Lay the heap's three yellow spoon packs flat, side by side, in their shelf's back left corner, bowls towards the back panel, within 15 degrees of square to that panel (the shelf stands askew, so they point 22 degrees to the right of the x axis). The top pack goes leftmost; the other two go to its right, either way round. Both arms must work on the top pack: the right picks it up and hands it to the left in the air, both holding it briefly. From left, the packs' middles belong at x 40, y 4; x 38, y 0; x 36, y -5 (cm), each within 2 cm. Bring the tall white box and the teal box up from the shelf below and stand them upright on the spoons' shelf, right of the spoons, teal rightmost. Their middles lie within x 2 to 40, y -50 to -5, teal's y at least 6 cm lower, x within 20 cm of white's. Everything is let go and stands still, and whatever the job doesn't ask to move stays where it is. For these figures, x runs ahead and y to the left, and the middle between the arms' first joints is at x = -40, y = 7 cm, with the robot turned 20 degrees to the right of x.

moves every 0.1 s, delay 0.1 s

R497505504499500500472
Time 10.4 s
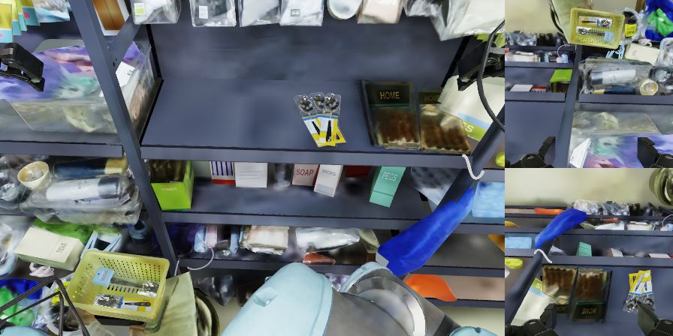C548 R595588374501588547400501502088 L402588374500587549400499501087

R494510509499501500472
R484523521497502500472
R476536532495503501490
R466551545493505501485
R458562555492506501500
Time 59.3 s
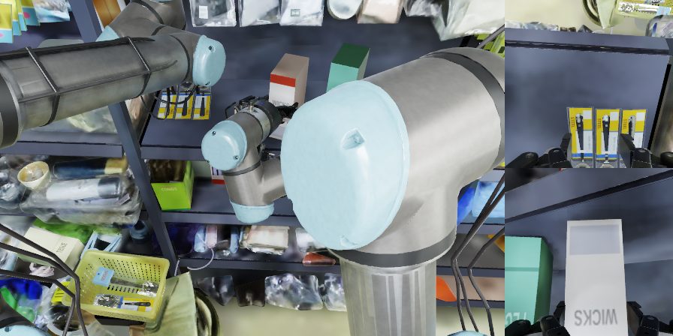C548 R518636427539535585409500541068 L457638441500595531400500499055

R501507508
R500503504
hold
hold
hold
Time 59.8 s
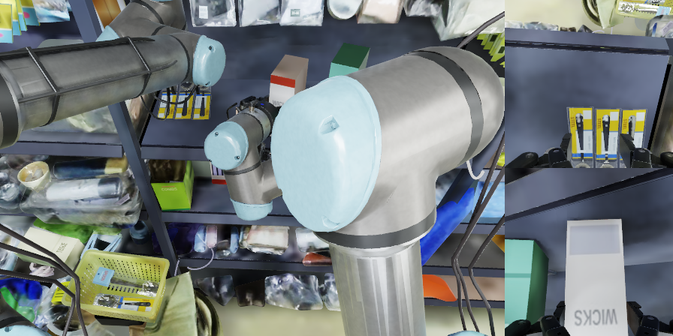C548 R518638430539535586409500541068 L457638441500595531400500499055

hold
hold
R500499500500500500520
R500499500500500500520
R500499500500500500520
R500499500500500500520
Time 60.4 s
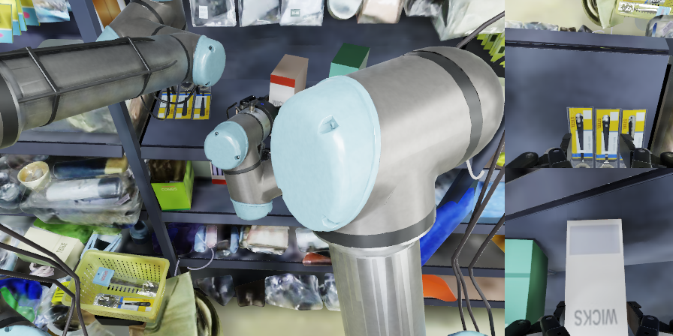C548 R518638430539534586409500541069 L457638441500595531400500499055

R498498495500500500518
R496497490
R490494477
R484492464
R480489454
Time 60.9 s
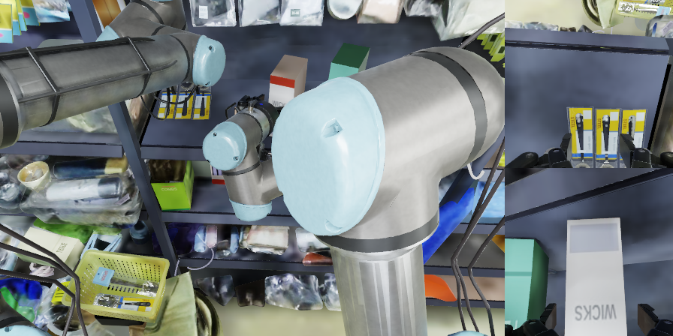C548 R517637428539534586409500541087 L457638441500595531400500499055

R477487448
R480489454
R483491461
R489494474
R493497483
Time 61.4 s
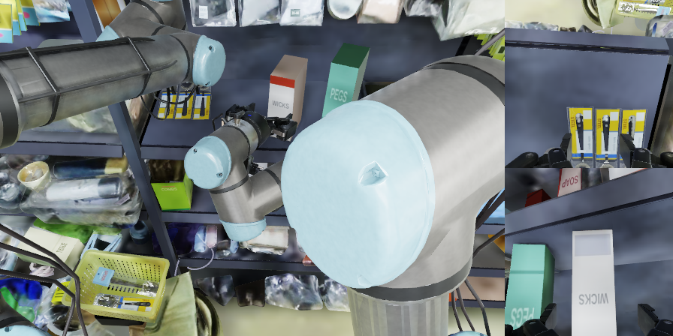C548 R512634415539534586409499541087 L457638441500595531400500499055

R496498491
R498500495
R499500497
R500501498
hold
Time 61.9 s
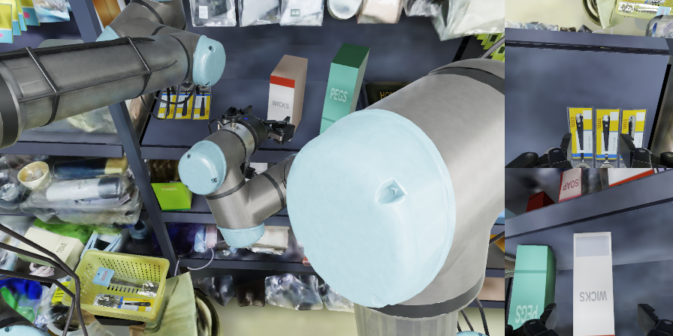C548 R510633412539534586409500541087 L457638441500595531400500499055

hold
hold
hold
hold
hold
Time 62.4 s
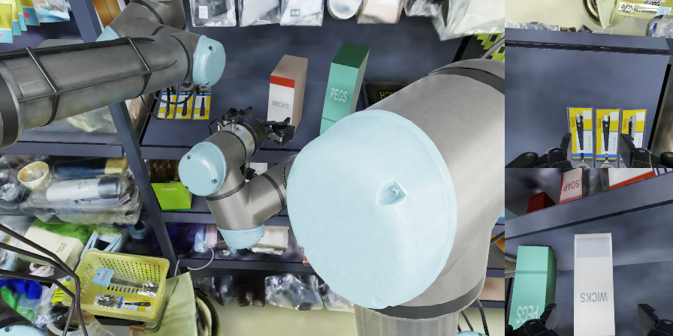C548 R510633412539534586409500541087 L457638441500595531400500499055

hold
hold
hold
hold
hold
